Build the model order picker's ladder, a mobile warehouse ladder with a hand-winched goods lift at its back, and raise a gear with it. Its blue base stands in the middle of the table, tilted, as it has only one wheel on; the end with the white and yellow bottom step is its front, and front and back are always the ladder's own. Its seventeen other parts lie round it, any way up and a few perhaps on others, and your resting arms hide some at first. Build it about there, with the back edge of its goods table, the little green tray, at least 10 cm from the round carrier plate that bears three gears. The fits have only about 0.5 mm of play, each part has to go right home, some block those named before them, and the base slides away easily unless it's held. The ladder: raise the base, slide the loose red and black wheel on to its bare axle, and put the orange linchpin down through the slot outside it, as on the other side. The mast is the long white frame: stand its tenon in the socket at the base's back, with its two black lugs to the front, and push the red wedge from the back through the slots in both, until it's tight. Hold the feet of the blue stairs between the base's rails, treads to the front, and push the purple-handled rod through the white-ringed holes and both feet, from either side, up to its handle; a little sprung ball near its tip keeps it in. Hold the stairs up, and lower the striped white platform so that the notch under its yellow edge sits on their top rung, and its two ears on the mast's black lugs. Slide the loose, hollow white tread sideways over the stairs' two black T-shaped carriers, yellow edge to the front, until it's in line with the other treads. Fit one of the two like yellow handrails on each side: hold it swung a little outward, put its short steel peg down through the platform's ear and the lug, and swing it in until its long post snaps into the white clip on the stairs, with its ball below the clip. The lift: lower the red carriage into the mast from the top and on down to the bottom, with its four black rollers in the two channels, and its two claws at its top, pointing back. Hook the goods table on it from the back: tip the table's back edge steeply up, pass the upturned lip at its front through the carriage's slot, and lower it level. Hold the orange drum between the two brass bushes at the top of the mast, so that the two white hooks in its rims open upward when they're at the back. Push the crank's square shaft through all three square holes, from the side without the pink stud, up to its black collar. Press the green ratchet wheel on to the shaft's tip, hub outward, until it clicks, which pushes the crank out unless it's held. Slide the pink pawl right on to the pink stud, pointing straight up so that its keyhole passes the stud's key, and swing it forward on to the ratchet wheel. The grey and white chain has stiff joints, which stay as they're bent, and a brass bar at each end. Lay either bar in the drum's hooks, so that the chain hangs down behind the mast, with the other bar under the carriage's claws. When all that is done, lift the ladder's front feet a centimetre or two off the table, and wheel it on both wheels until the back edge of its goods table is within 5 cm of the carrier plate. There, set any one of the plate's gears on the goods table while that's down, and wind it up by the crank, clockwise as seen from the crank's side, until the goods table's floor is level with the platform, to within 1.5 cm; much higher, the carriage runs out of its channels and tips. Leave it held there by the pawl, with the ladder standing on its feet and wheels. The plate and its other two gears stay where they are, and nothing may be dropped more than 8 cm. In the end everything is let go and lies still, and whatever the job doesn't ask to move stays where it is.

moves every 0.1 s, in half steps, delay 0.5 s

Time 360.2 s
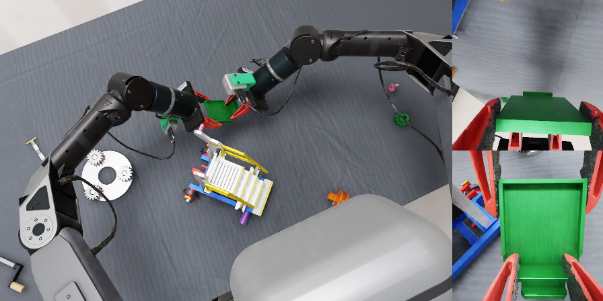C576 R500700329434566466467515593043 L490696325561579511465514593062

R517484512
R511490509 L493502497502508505490
R508490506 L485502493506518511490
R506490505 L483504490506518511490
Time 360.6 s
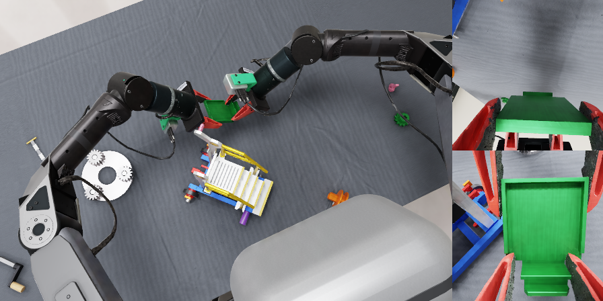C576 R501699329434567465467516593042 L490696325561579511465514593062

R505494504 L480502491504516511490
L475502488504514511490
L472502489504514511490
L479498493504510506490
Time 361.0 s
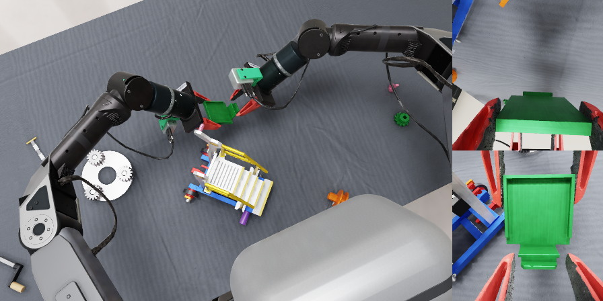C576 R504697330434567465467516593042 L488697324559581508470512595062

L479498493504508506490
L475502488505512509490
L472502485504514511490
L472502485504512511490
